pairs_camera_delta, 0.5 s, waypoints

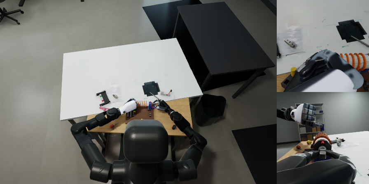R 122 96 1324, -99 -9 -8, 3 -81 58, 11, tips -22 110 162, -23 143 179, -27 98 112, -47 103 114, -64 103 107. L -50 67 1284, 2 -29 96, 100 3 -1, 13, tips 47 114 157, 49 153 161, 42 111 103, 62 113 95, 77 117 89. Camera 1272, 0 -52 -85

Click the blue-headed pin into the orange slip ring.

R: position x=+0 y=+3 z=+1 rotation rx=-0.4 ry=+0.4 rz=-0.1 grip=-11 thumb thumb_x=+0 thumb_y=+0 thumb_z=+0 index index_x=+0 index_y=-1 index_z=+0 middle middle_x=+0 middle_y=+0 middle_z=+0 | L: position x=-1 y=+3 z=+5 rotation rx=-0.7 ry=-0.3 rz=+0.4 grip=-13 thumb thumb_x=+0 thumb_y=+0 thumb_z=+0
